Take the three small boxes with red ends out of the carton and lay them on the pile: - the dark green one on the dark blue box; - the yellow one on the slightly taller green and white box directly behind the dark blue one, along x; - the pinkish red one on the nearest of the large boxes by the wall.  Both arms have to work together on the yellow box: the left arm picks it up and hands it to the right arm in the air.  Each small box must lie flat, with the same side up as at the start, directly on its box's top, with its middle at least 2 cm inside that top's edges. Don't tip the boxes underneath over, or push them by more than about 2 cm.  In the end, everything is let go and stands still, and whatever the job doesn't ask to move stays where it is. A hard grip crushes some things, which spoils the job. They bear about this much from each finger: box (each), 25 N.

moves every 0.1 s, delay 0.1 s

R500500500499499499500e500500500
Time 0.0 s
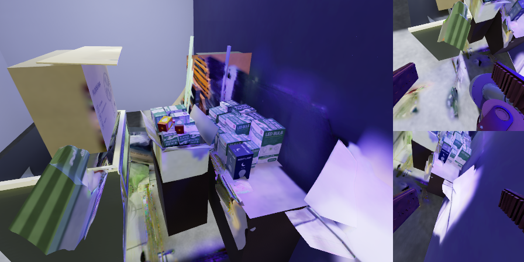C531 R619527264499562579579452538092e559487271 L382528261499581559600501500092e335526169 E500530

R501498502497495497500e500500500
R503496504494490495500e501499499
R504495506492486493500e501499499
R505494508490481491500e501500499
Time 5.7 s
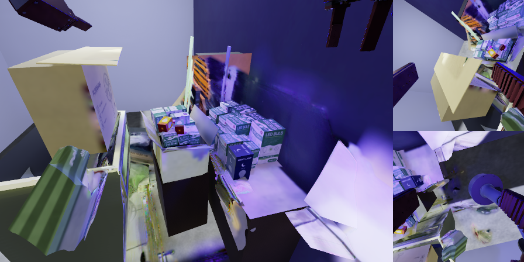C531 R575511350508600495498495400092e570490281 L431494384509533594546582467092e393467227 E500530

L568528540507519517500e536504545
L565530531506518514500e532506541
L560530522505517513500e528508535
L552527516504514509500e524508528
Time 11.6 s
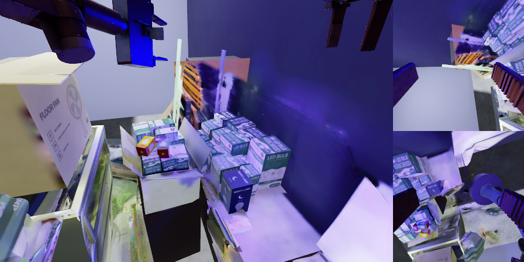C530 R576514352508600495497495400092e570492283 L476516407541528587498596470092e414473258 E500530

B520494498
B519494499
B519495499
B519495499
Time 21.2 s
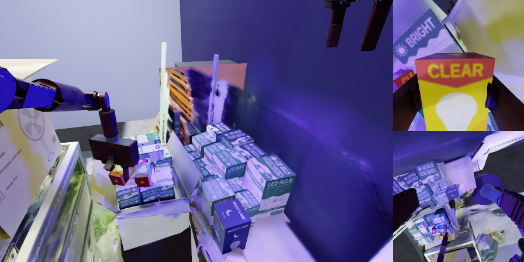C530 R574511352508600495498495400092e568489283 L426628381498600493404500527047e430513303 E500530

L500499500500500500495
L500499500500500500495
L500499500500500500495
L500500500500500500495
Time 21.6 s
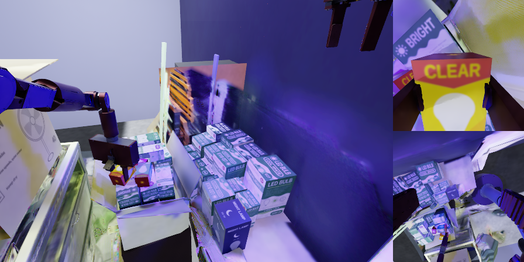C530 R574511352508600495498495400092e568489283 L426628380498600493404500527043e430513303 E500530

L500485500500500500507
L500471500
L497465493
L495465484
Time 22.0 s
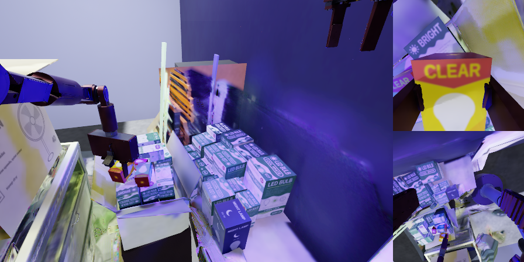C530 R574511352508600495498495400092e568489283 L426621380499600492404501527043e429510301 E500530

L494464481
L494464481e493469477
L496478490e493481486
L499492498
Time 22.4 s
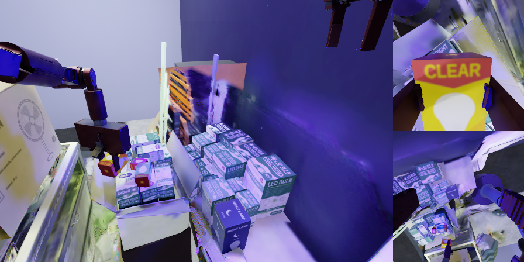C530 R574511352508600495498495400092e568489283 L424607372498600492404500528043e429499293 E500530

hold
hold
L505501499e502499499
L520504494499501501500e505499498
L540506486498503501500e508498496
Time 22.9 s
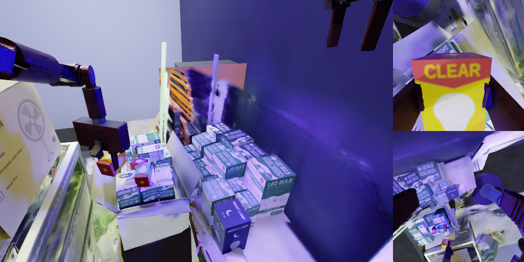C530 R574511352508600495498495400092e568489283 L426607372498600492404500528043e429498292 E500530

L558508479497505501500e511497495
L570507474498506501500e513498494
L577505469498507501500e514497493
L581501466499508501500e514498493
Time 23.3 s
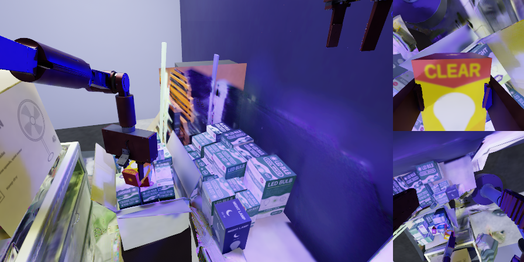C530 R574511352508600495498495400092e568489283 L451610362496599489406500534043e433497290 E500530

L580498464501508500500e513497493
L576495464502507499500e512496492
L568492466502507498500e511498494
L557491470502506498500e508498495
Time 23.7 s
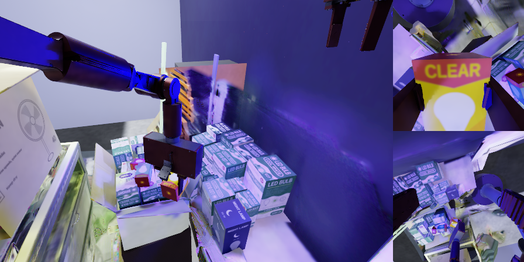C530 R574511352508600495498495400092e568489283 L484609348495599491410500543043e439496288 E500530

L542492477502504499500e506498496
L525495486502502499500e503499497
L509498494e500498498
L501499499
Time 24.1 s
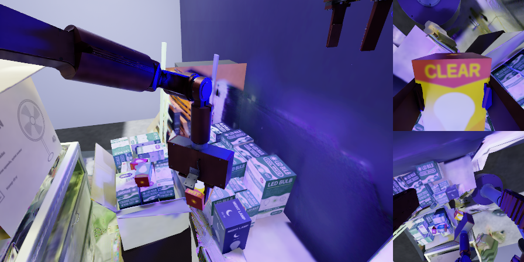C530 R574511352508600495498495400092e568489283 L499606340497600493412500547043e441496286 E500530

hold
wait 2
R499503502500499501500e501500500
R495512507498496502500e502502504
R489524513496492503500e503507510
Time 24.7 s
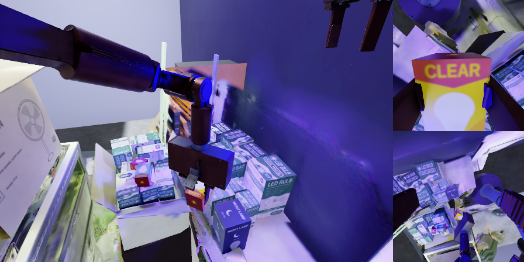C530 R573512352507600494500494400092e569489284 L499606340497600493412500547043e441495286 E500530

R482537519494488505500e503511515
R477547521493485506500e505514519
R470556521492482508500e505517521
R463563519491480510500e505520524
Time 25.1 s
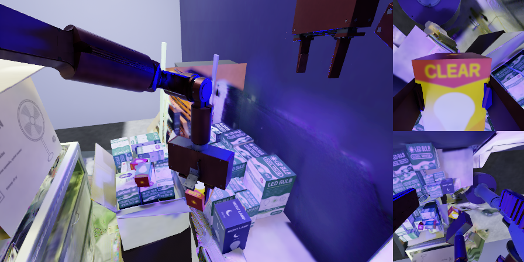C530 R565528360501599486520486403092e570494291 L499606340497600493412500547043e441495286 E500530

R458567515491478511500e506524525
R452568510492477512500e505525525
R447567503492477514500e504527524
R445563496492478515500e503529523
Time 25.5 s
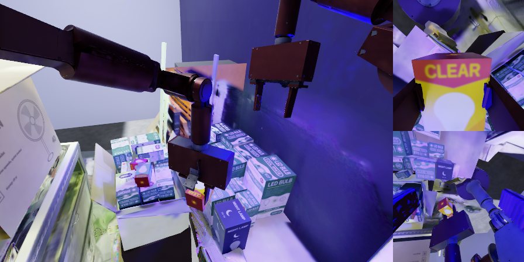C530 R546556366492596472553481417092e572504301 L499606340497600493412500547043e441495286 E500530

R445557491493480515500e503529521
R446549486494481515500e502528519
R449540483495483515500e501525516
R455532483496486514500e501522513
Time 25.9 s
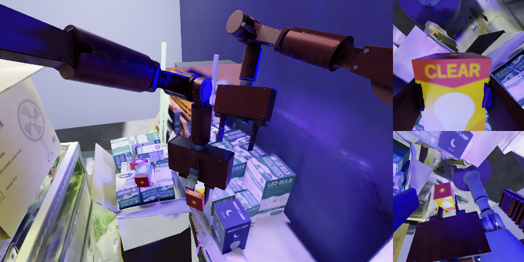C530 R523579362481589459578488439092e573515309 L499606340497600493412500547043e441495286 E500530

R463523484497489511500e500519510
R473515487498492508500e500514507
R484508492499495505500e500508504
R494503497500498502500e500503501
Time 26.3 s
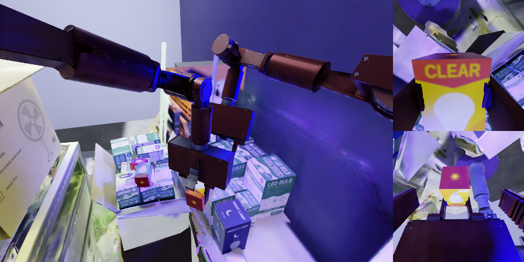C530 R509588356475584452587498451092e573522313 L499606340497600493412500547043e441495286 E500530

hold
hold
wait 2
R499505498500500500495
R497511496500500500495
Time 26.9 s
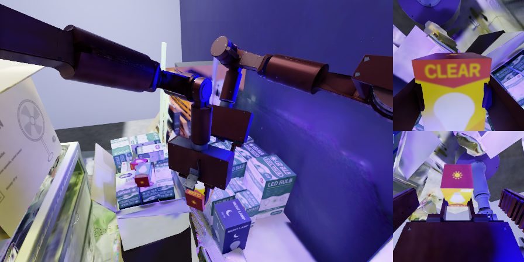C530 R508589355475584452588499452091e574523314 L499606340497600493412500547043e441495286 E500530

R498508497500500500495
R498508497500499500495
R497510496500499500495e508505504
R498508497500500500495e510505504
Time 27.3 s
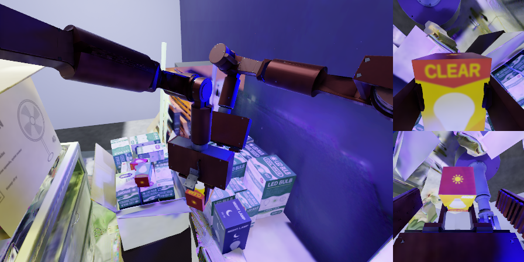C530 R507594354475584452588499453084e574523314 L499606340497600493412500547043e441495286 E500530

R498507497500500500495
R498507496500500500495
R498506495500500500495
R498506496500500500495
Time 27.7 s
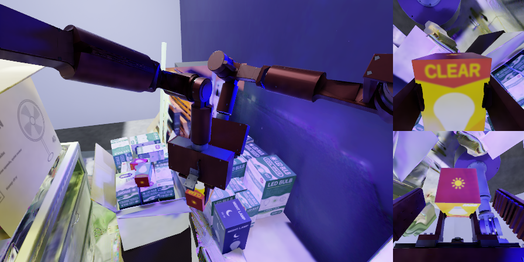C530 R506598352475584452588499453076e577524315 L499606340497600493412500547043e441495286 E500530

R498506497500500500495e509504503
R498505497500500500495e510505504
R499504497
R499504497
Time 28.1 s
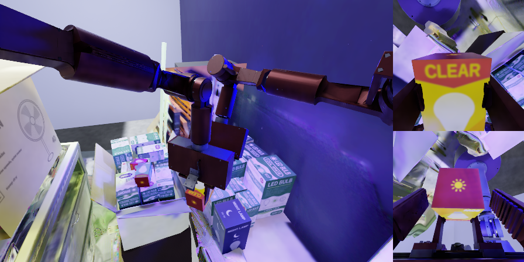C530 R506600351475584452588499453070e579525316 L499606340497600493412500547043e441495286 E500530

R499504498
R499503498
R499503498
R499503498e506503502
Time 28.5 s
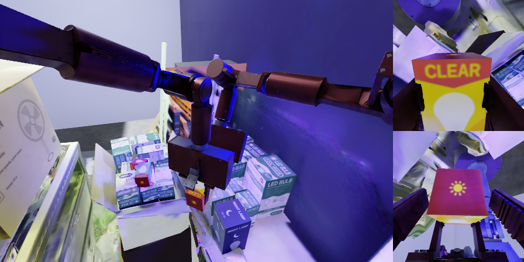C530 R505601350475584451588499453070e580525316 L499606340497600493412500547043e441495286 E500530

R499503498e506504502
R499502499
R499501499
R499501499
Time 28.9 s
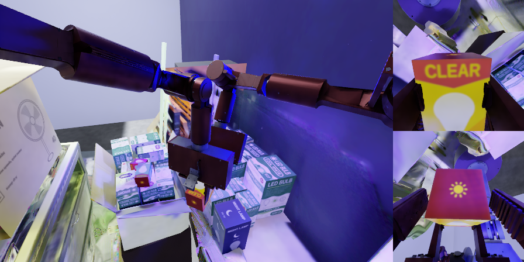C530 R505602350475584452588499453070e581526316 L499606340497600493412500547043e441495286 E500530

R499501499
R500502499
R500502498
R499501499
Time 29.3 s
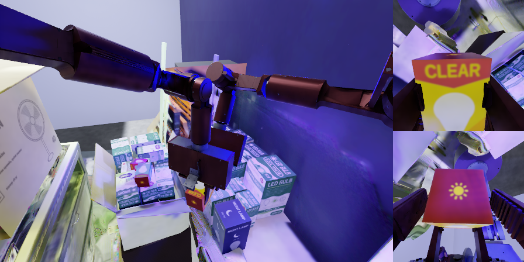C530 R505603349475584452588499453070e581526316 L499606340497600493412500547043e441495286 E500530

R499501499
R500502499
R500502499
R499501499
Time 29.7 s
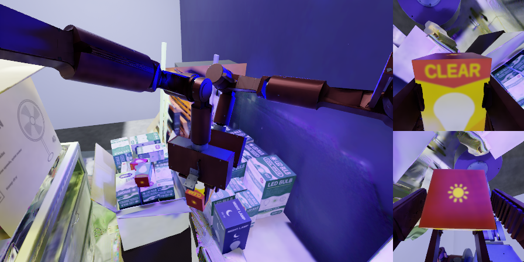C530 R504604348475584452588499453070e581526317 L499606340497600493412500547043e441495286 E500530

R499501499
hold
R500500499500501500495
R500500500500501500495
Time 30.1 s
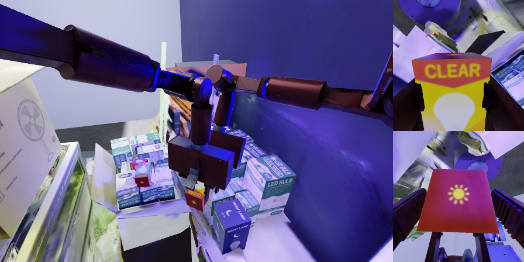C530 R504605348475584452588499453068e581526317 L499606340497600493412500547043e441495286 E500530

R500499500500500500495
R500499500500500500495
R500500500500500500495
R500500500500500500495
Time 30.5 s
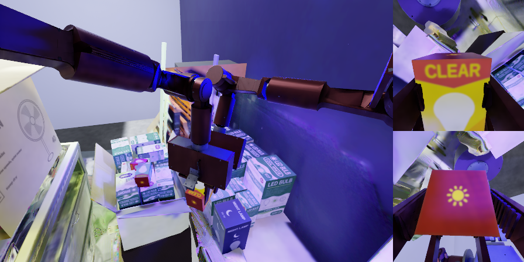C530 R504605348475584452588499453060e581526317 L499606340497600493412500547043e441495286 E500530

R500499500500500500495
R500499500500500500495
R500500500501500500495
R500500500501500500495
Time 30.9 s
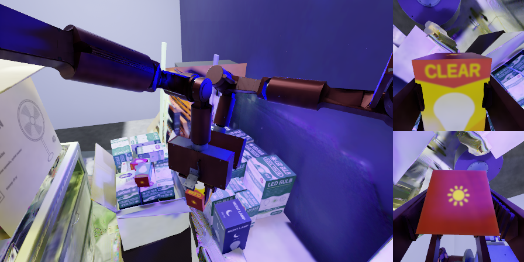C530 R504605348475584452588499453054e581526317 L499606340497600493412500547043e441495286 E500530

R500499500500500500495
R500499500500500500495
R500500500500500500495
R500500500500500500495
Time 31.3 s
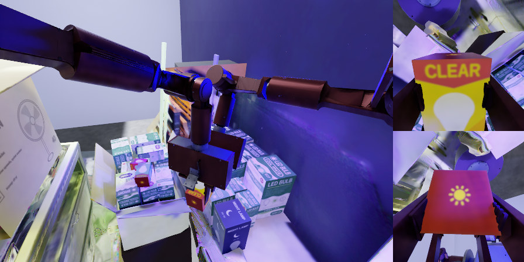C530 R504605348475584452588500453047e581526316 L499606340497600493412500547043e441495286 E500530

R500499500500500500495
R500499500500500500495
R500499500500500500495
R500500500500500500495
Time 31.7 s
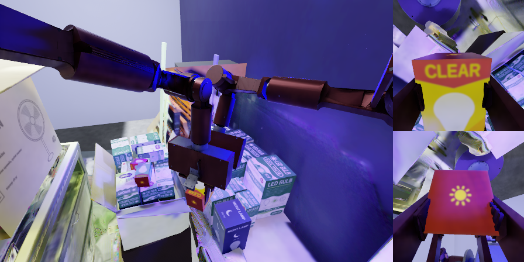C530 R504605348475584452588500452043e581526316 L499606340497600493412500547043e441495286 E500530

R500500500500500500507
hold
hold
hold
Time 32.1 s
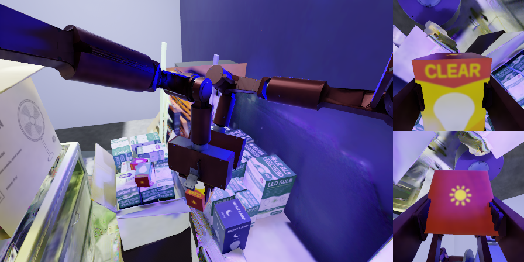C530 R504605348475584452588500453042e581526317 L499606340497600493412500547043e441495286 E500530

L500499500500500500525
L500499500500500500525
L501500500500500500508
hold
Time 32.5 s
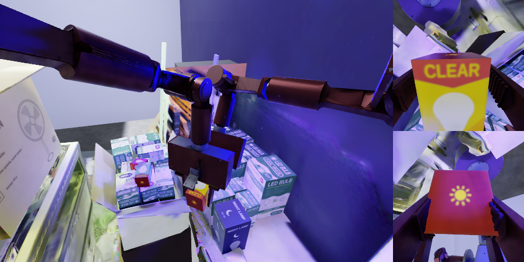C530 R504605348475584452588499453042e581526317 L499606340497600493412500547068e441495286 E500530

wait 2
L500487501
L501474501
L502469502
L501470502e492495500
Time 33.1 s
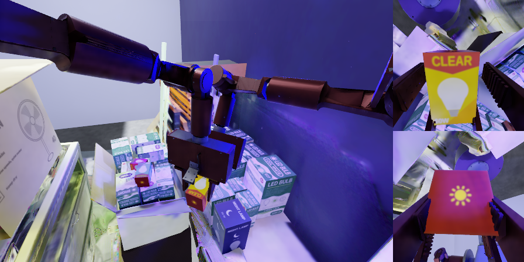C530 R504605348475584452588499453042e582526316 L499600340496600493412500547068e439493285 E500530

L487468490503496499500e475476486
L472465478506492497500
L467462474507491496500
L467462474507491497500
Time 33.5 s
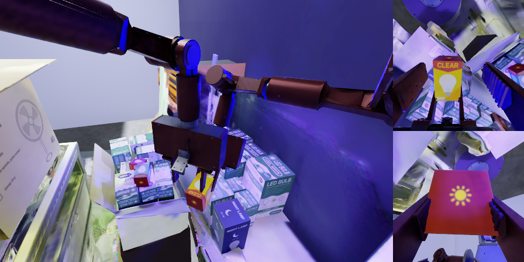C530 R504605348475584452588499453042e581526317 L492587335499600498409500540068e430483276 E500530

L467463474508490497500
L467463473508490497500
L467463473508491498500
L467463473508491498500
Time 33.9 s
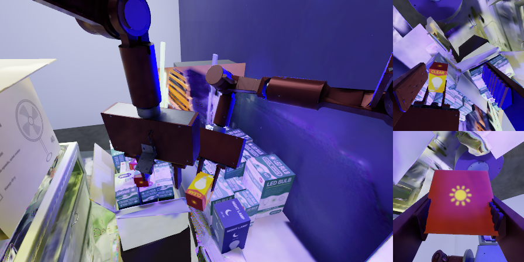C530 R504605348475584452588499453042e581526317 L478572323502600509404500527068e415470254 E500530

L467463473508490498500
L467463474508490499500
L467463474508490499500
L467463473508490499500
